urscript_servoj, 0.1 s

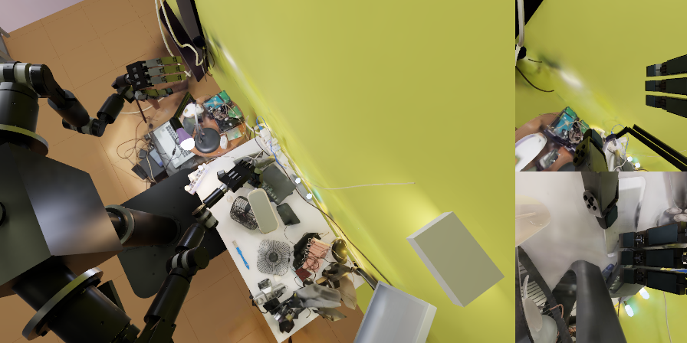R joints 130 -103 -156 2 87 -44 -65, 479 -65 18, 3 -50 -87, -93 31 -21, 34, tips -105 -72 125, -103 -105 129, -80 -124 130, -57 -143 123. L joints -72 -79 -159 72 -138 -111 -36, 416 444 295, 78 2 -63, 63 -1 78, 114, tips -112 41 144, -161 174 130, -136 197 129, -109 216 121. Camera 393 -329 1278, 13 22 -97, 85 -52 0
servoj([2.2602, -1.7994, -2.7280, 0.0397, 1.5214, -0.7748, -1.1329]) # right
rq_move(179) # right
set_thumb([-0.105, -0.072, 0.125]) # right
set_index([-0.103, -0.105, 0.129]) # right
set_middle([-0.080, -0.124, 0.130]) # right
set_ring([-0.057, -0.143, 0.123]) # right
servoj([-1.2599, -1.3733, -2.7696, 1.2519, -2.4000, -1.9385, -0.6274]) # left
rq_move(0) # left
set_thumb([-0.112, 0.041, 0.144]) # left
set_index([-0.161, 0.174, 0.130]) # left
set_middle([-0.136, 0.197, 0.129]) # left
set_ring([-0.109, 0.216, 0.121]) # left

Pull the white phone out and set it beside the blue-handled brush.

servoj([2.2464, -1.7858, -2.7230, 0.0215, 1.5047, -0.8045, -1.1023]) # right
rq_move(161) # right
set_thumb([-0.106, -0.071, 0.126]) # right
set_index([-0.109, -0.112, 0.132]) # right
set_middle([-0.085, -0.132, 0.132]) # right
set_ring([-0.063, -0.151, 0.125]) # right
servoj([-1.2618, -1.3753, -2.7703, 1.2610, -2.3989, -1.9337, -0.6330]) # left
set_middle([-0.135, 0.196, 0.130]) # left
set_ring([-0.109, 0.215, 0.122]) # left
